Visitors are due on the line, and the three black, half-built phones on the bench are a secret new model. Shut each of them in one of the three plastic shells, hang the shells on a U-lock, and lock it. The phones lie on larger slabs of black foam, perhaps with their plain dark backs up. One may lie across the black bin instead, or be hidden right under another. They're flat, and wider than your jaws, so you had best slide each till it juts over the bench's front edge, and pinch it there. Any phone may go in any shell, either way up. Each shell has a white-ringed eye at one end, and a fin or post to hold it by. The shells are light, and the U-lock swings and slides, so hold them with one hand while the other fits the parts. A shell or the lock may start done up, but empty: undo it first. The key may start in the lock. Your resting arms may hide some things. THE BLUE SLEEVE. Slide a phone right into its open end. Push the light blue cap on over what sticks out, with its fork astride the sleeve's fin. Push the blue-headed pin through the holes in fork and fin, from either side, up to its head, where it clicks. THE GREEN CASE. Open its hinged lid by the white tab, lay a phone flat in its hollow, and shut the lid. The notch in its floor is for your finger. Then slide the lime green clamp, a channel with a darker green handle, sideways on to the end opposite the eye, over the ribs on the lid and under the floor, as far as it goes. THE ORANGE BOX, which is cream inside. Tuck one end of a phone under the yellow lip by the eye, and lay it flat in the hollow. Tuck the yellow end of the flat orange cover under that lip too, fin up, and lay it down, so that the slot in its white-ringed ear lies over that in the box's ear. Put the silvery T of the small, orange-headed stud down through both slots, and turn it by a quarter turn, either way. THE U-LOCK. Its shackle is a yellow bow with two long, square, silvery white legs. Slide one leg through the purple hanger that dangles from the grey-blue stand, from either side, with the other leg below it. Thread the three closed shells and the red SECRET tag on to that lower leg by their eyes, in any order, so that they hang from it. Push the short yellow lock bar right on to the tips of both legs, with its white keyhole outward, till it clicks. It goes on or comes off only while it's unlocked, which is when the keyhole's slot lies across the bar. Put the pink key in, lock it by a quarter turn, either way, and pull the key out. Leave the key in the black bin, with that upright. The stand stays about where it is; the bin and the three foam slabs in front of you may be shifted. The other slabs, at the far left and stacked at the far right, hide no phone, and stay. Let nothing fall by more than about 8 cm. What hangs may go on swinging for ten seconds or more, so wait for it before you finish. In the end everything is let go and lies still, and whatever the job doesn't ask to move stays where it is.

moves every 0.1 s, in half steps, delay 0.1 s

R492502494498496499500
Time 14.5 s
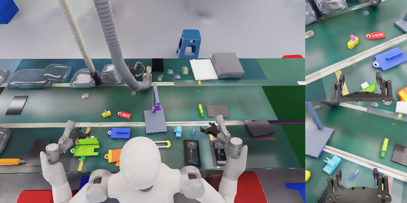C557 R600756369464557574590500544071e606759253 L394760360531558575593500463070e396761245

R482504489495492497500
R461508474492482494500
R445512462488474493500e531442470
R427518450483464490500e542422471
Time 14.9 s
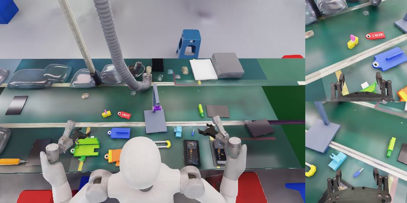C557 R594757365458560568585500552071e608755251 L394760360531558575593500463070e396761245

R418530440477458486500
R415534445480458489500
R423536456485460490500
R429550471490458493500e534438515
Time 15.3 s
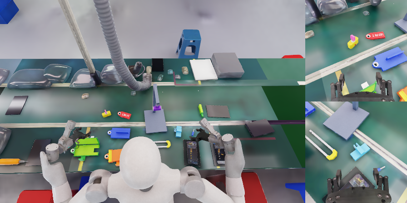C557 R577763354447571546567502574071e615743249 L394760360531558575593500463070e396761245

R432560480495456497500e536434523
R434582488496454499500
R430594495500450500500
R437590499501454502500
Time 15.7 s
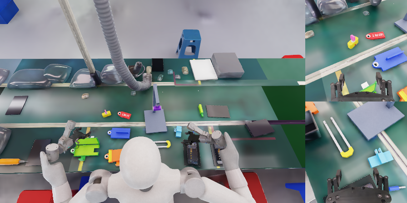C557 R562776351436573525539502592071e622731257 L394760360531558575593500463070e396761245

R444580500501458502500
R454570501502464499500
R465562500499470498500
R471554500499474498500
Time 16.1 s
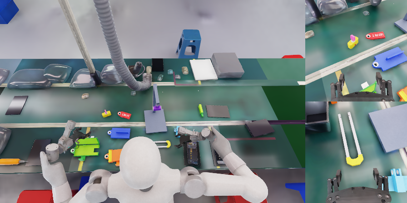C557 R550791352430571507511500599071e626716277 L394760360531558575593500463070e396761245

R477552494499474496500
R483540492497482497500e478472573
R490528495499490498500e486498539
R495512497
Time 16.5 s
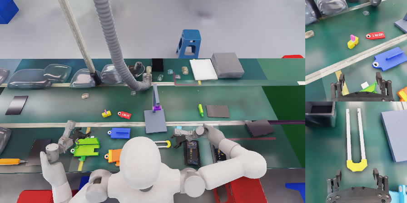C557 R545799352430571497496500600071e623702297 L394760360531558575593500463070e396761245

R500504500
hold
hold
hold
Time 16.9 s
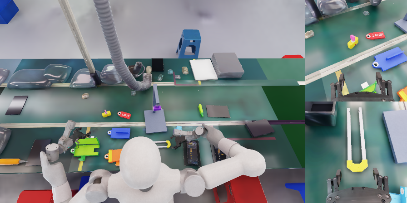C557 R545800352430571497495500600071e622702299 L394760360531558575593500463070e396761245

hold
R488512501
R477524500
R474528497
R474530497
R476526497
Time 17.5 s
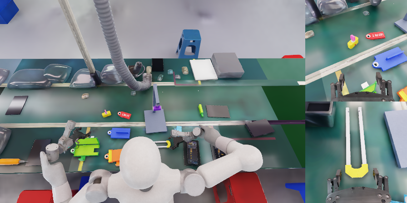C557 R541804352430571497495499600071e620702304 L394760360531558575593500463070e396761245

R482520495e494518516
R491510498498498501460e501516504
R498504501498500501460
R500502500500500500460
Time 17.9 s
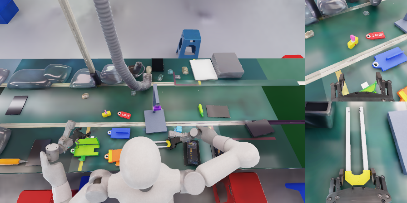C557 R537807352430571496494500600059e618704308 L394760360531558575593500463070e396761245

R500500500500500500460
R500500500500502500460
R500500500500502500460
R502500499
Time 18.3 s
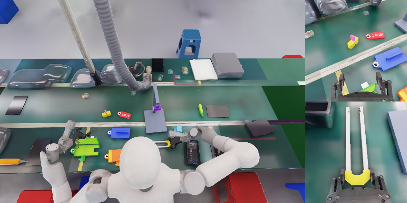C557 R537807352430571496494500600054e619704308 L394760360531558575593500463070e396761245

hold
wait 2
R500490500
R500480500
R498460501
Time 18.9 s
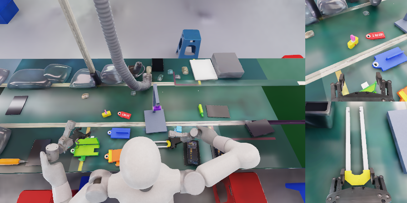C557 R538806352430571496495500600054e619704306 L394760360531558575593500463070e396761245

R498448501
R497456505
R497470505
R498486501
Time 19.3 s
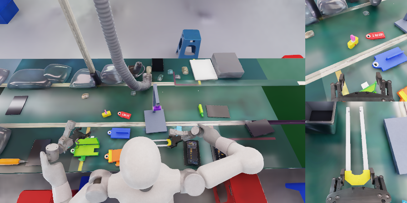C557 R538799352430571496495500600054e621703301 L394760360531558575593500463070e396761245

R498494501e504510493
Re503510495
R498498499
hold
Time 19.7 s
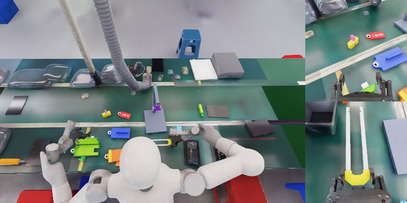C557 R538798352430571497495500600054e622704300 L394760360531558575593500463070e396761245

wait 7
R506492507506500498490
R515484514512500499490
R532466532527502499490
R546452543539502499490
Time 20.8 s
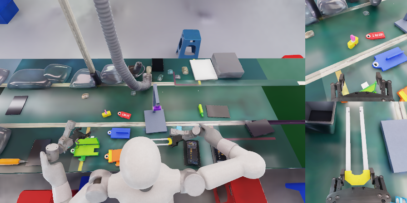C557 R540796354431572501494493600054e623706295 L394760360531558575593500463070e396761245

R554438555548504499490
R560430564554506499490
R569414574563506501490
R579408579568506499490
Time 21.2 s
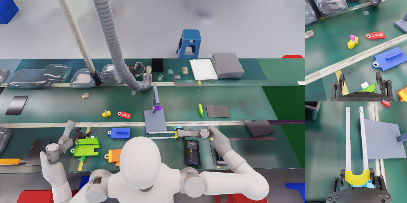C557 R552784365433569527495459591054e627717275 L394760360531558575593500463070e396761245

R582404580572506498490
R580406581573504500490
R564408575570496505490
R552410572569492507490
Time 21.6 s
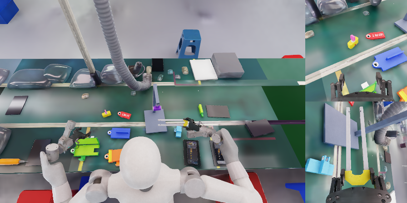C557 R568765381433546559495418557054e625728264 L394760360531558575593500463070e396761245

R537422564563488509490
R527428557557484509490
R520442546546486507490
R517454539537490504490
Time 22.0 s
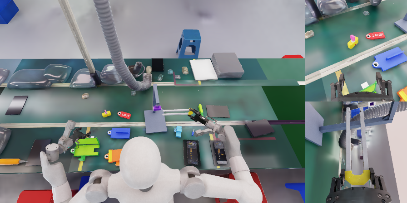C557 R574749393425512565498401515054e626727271 L394760360531558575593500463070e396761245

R512470528523494502490e502494541
R509476518515496500490e495530518
R503480512509498504490
R502486508
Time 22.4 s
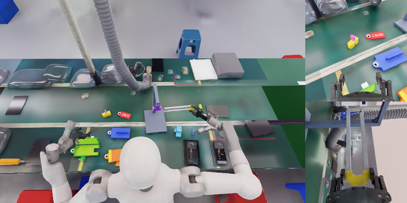C557 R576744397422501562499400500054e626725278 L394760360531558575593500463070e396761245

R503494503
R502498501
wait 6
R490498501
R479498500498498499490
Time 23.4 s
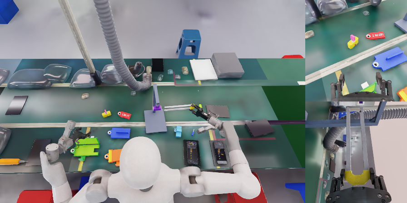C557 R576743398422500562500400499054e626727279 L394760360531558575593500463070e396761245

R474502497
R476500497498498499490
R478500496
R480502495
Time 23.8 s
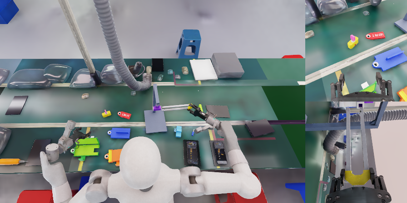C557 R572742397421500561500400500054e626726279 L394760360531558575593500463070e396761245

R480502497
R480502497
R482502497
R486502496
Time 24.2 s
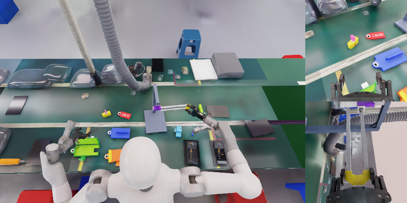C557 R568742397421501561499400500054e626725279 L394760360531558575593500463070e396761245

R493500498
hold
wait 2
R487500498
R474502497
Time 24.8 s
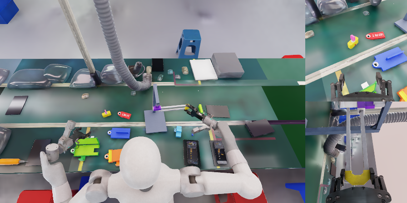C557 R567742397421501561499400501054e626725279 L394760360531558575593500463070e396761245

R465502494
R461502495
R458502493
R458502493
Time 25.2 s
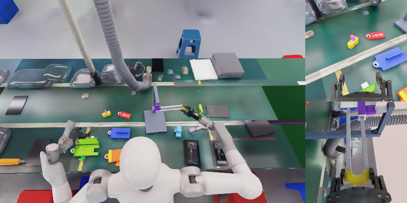C557 R561742396421501561499400501054e626725279 L394760360531558575593500463070e396761245

R448502492
R439502491
R428502488
R424500489
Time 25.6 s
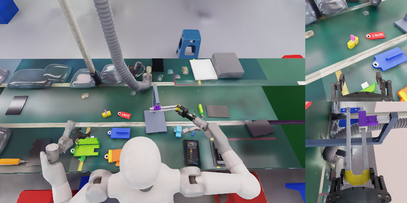C557 R549743395421501562499400501054e625728279 L394760360531558575593500463070e396761245

R423500487
R425500486
R445500489e485542506
R462500492e487534504
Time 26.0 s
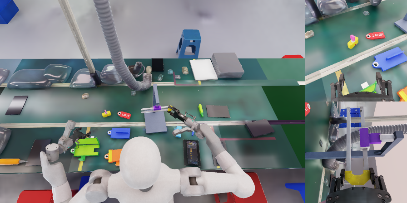C557 R535743393421501562499400501054e623735281 L394760360531558575593500463070e396761245

R480500497
R491500498
hold
hold
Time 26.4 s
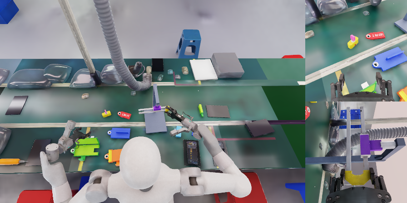C557 R531743393421501561499400501054e622739281 L394760360531558575593500463070e396761245

hold
L506502507504506505500
L514502511507510510500
L525506522514520521500
L536508531521530529500e486480489
L549512538527538534500e481474493
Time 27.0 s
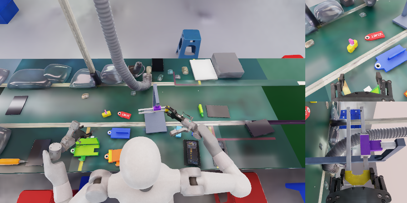C557 R531743393421501561499400501054e622739281 L397760362532556577589510455070e396761245

L553520539528542540500
L554520543529542542500
L555516545529544542500
L555512546529544542500
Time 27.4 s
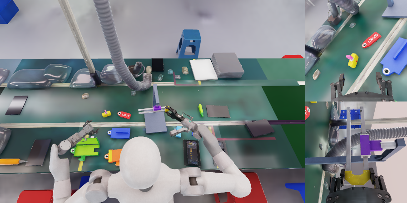C557 R531743393421501561499400501054e622739281 L407763371539549578564545438070e392757246

L555512546531544541500
L555512545531544541500
L553514545531542541500
L555512546531544541500
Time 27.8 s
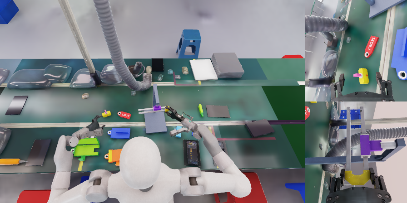C557 R531743393421501561499400501054e622739281 L420766382551545573519577439070e385751256

L555512545529544542500
L551508548531544543500
L554506549533544541500
L554504549532544539500
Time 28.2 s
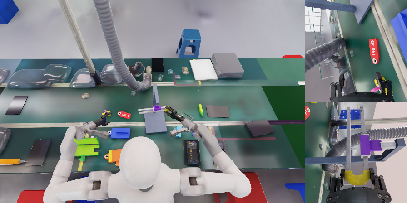C557 R531743393421501561499400501054e622739281 L431769391559548566474588460070e382748271

L553504545530544537500
L545504541527544534500
L540506538526546532500
L530508531521544529500
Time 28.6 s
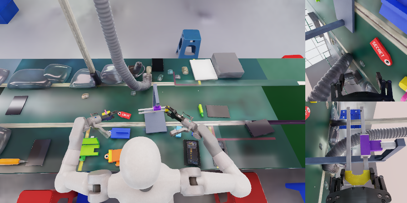C557 R531743393421501561499400501054e622739281 L440773398565553555441580492070e387753287

L526506526515540525500e518482568
L519508522515538523500e485436554
L511512516511538524500
L501518512510540526500
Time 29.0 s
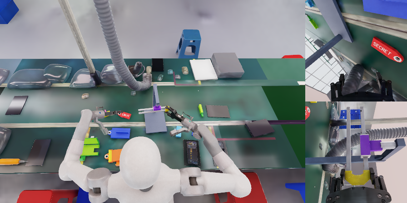C557 R531743393421501561499400501054e622739281 L446776403569559541429567522070e390748301

L505514511510540526500
L504518513510546528500
L509518516513552530500
L505522517514556535500e539414576
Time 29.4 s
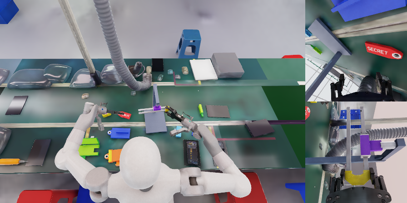C557 R531743393421501561499400501054e622739281 L447780405567570524429550550070e391734313

L507520517513556536500e551420575
L503522518513556538500
L506524519514556535500
L507524519512558534500
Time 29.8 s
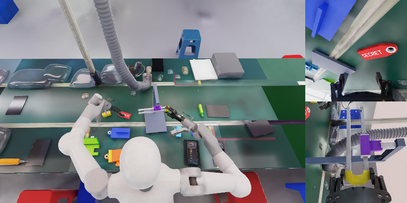C557 R531743393421501561499400501054e622739281 L448786407553585506448527581070e402721327

L507524517513558536500e579460550
L509524518514556535500e576462540
L499524519515556537500
L503524518513556536500
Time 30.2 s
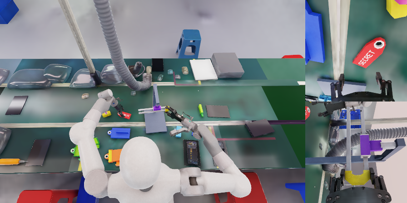C557 R531743393421501561499400501054e622739281 L449792411530595497483509598070e417714337

L509524516512556534500
L508520512510546528500
L501516512509536524500
L500510508507526517500
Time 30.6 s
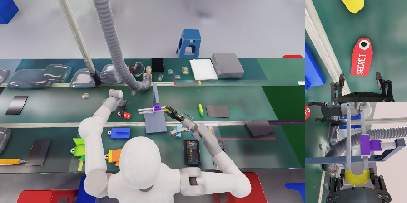C557 R531743393421501561499400501054e622739281 L451796414509600497516501599070e428712340

L503506503503520512500
L499502502502510506500
hold
hold
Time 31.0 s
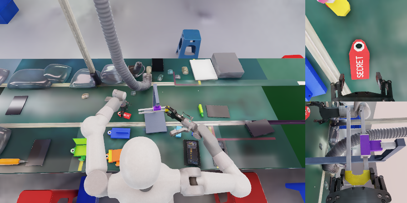C557 R531743393421501561499400501054e622739281 L451798415500600500530500595070e431711341

hold
L499508502
L501518502
L502532499
L501540498501500502500
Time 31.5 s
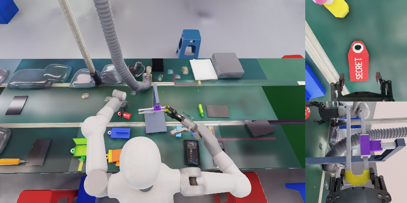C557 R531743393421501561499400501054e622739281 L451799415500600501530499595070e432711341

L499538498e520506503
L499534498e524504503
L492522502
L496518501
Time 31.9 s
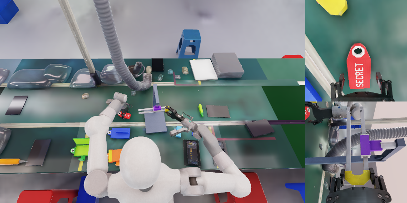C557 R531743393421501561499400501054e622739281 L451806415500600501530499595070e435714342

L501514498500500500460
L501506498500500500460
L499502498498500501460
L498502499500498500460
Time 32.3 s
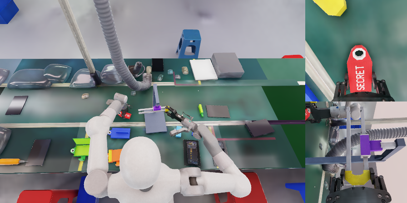C557 R531743393421501561499400501054e622739281 L451808415500600501530499595049e436715342

L501502498500500500460
L499500498500500500460
hold
hold
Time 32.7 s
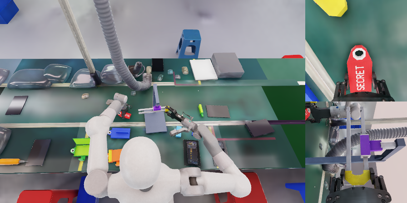C557 R531743393421501561499400501054e622739281 L451809415500600501530499596049e436714342

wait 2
L500488500
L500474500
L501458502499496498490
L502450501499494496490
L506458500499482490490
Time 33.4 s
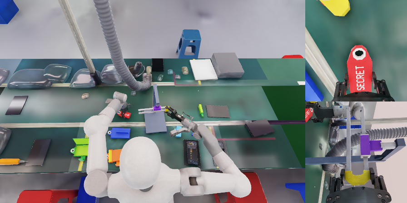C557 R531743393421501561499400501054e622739281 L451803415500600500528500596049e434711342

L508468500497470484490
L512480497493456477490
L516484497492446473490
L515490496492442471490
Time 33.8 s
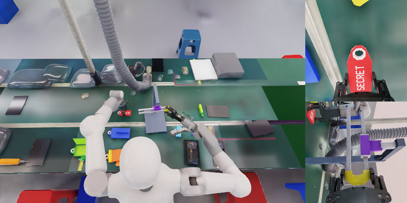C557 R531743393421501561499400501054e622739281 L454797414514599499502501600049e430709341

L519490494493440469490
L519490493491440469490
L516488491491442469490
L517488493493442469490
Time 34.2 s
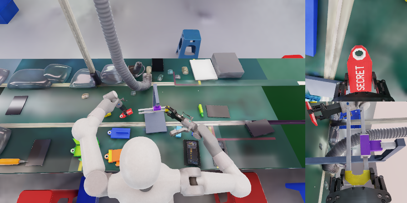C557 R531743393421501561499400501054e622739281 L457795413535594504459511591049e419710337

L516490491491442467490
L520488490491442467490
L520490490491440467490
L519488488491442467490
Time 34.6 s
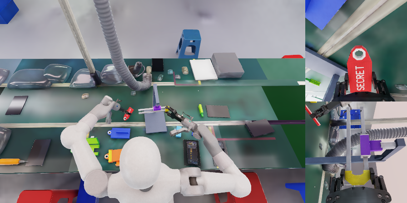C557 R531743393421501561499400501054e622739281 L461792413551584519428529563049e404714330

L518490489491442469490
L518488489489442468490
L517488487486444467490
L516486483478450467490
